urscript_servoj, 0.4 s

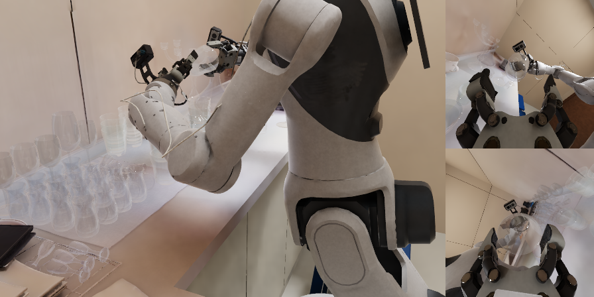R joints -145 -1 132 -108 59 -36 29, 421 -244 318, 53 85 5, 39 -19 -90, 93. L joints 54 -74 -49 -88 2 -34 -25, 422 -107 318, 16 -94 30, -78 7 63, 101. Camera -185 946 509, 39 -85 -35, -91 -41 -1
servoj([-2.5280, -0.0245, 2.3017, -1.8830, 1.0344, -0.6359, 0.5004]) # right
rq_move(59) # right
servoj([0.9378, -1.2977, -0.8492, -1.5431, 0.0375, -0.5938, -0.4370]) # left
rq_move(41) # left

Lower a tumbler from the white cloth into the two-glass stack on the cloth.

servoj([-2.4993, 0.0972, 2.3292, -1.7378, 0.8896, -0.6313, 0.5936]) # right
rq_move(122) # right
servoj([0.9114, -1.1238, -0.8296, -1.6842, 0.0777, -0.5249, -0.5860]) # left
rq_move(19) # left
